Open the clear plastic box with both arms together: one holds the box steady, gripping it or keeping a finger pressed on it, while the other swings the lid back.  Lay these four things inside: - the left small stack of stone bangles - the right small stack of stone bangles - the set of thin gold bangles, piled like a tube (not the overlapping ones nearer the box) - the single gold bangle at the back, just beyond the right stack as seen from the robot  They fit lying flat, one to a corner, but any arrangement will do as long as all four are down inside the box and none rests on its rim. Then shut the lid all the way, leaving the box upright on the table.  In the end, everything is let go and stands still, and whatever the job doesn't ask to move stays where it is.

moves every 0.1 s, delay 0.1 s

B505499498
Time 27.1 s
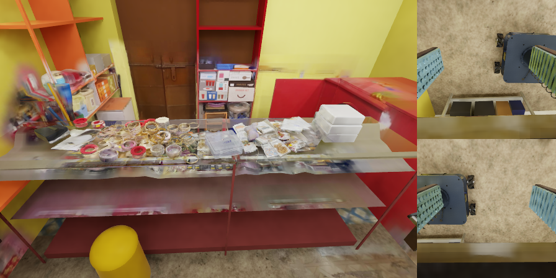C533 R615603305497600498600503500086 L387602300503600498600497506086 E500534

B510498499
B514496499
B517495500
B518495500
B518495500
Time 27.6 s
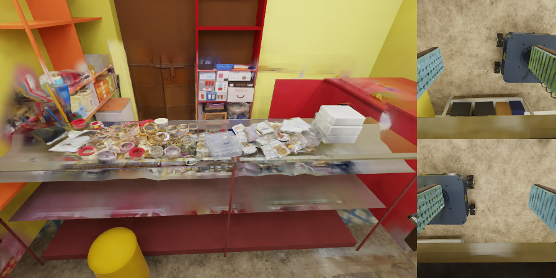C534 R615604304497600498600503501085 L386603299503600498600497506085 E500534

B518495500
B518495500
B518494500
B518494500
B518494500
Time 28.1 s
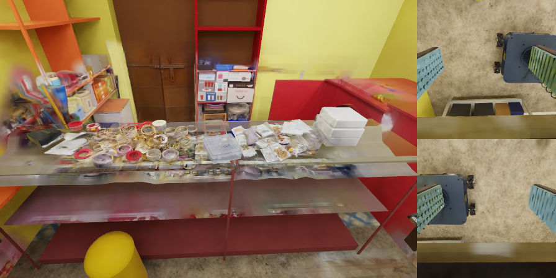C533 R611600303497600498600503500085 L383599298503600498600497505085 E500534

B518495500
B518495500
B518495500
B518495499
B518494500
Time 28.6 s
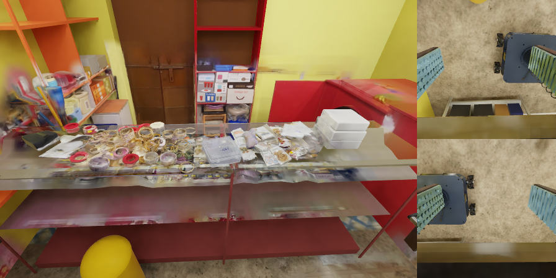C534 R615604306497600498600503502085 L387604298503600498600497507085 E500534

B518494500
B517494500
B517495500
B517495500
B518495500
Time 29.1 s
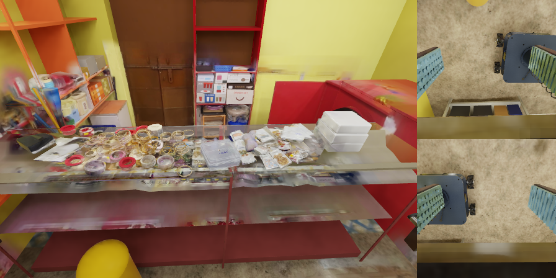C534 R614601304497600498600503500085 L386601300503600498600497505085 E500534

B518495500
B518495500
B518495499
B518494500
B518494500
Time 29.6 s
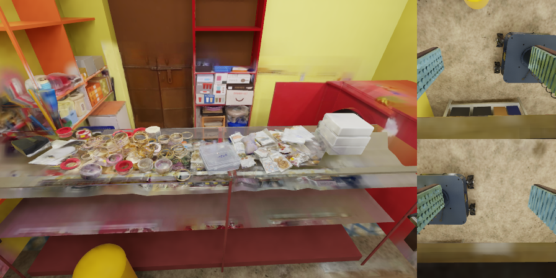C534 R611605302497600498600503500085 L383604299503600498600497505085 E500534

B518494499
B518495500
B518495500
B518495500
B518495500
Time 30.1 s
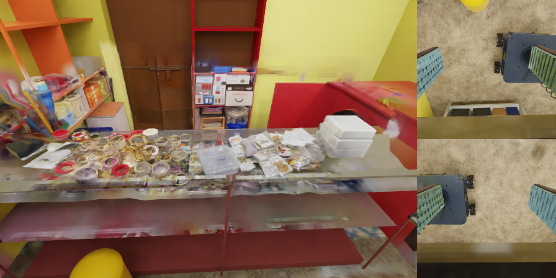C533 R618600306497600498600503499085 L390600303503600498600497505085 E500534

B518495500
B518495500
B518494500
B518494500
B518494500
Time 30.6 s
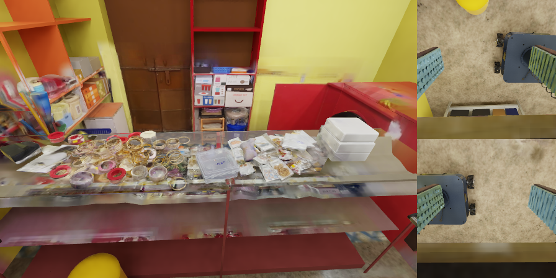C534 R614605300497600498600503500085 L386604297503600498600497505085 E500534

B518495500
B518495500
B518495500
B518495500
B518494499
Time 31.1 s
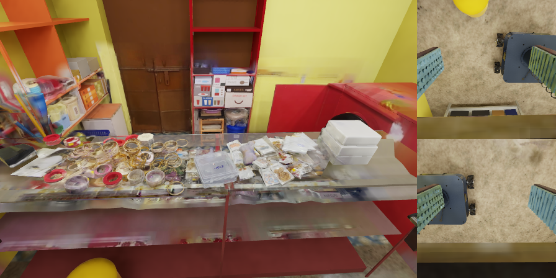C533 R616602304497600498600503499085 L387601302503600498600497505085 E500534

B517494500
B517494500
B518495500
B518495500
B518495500
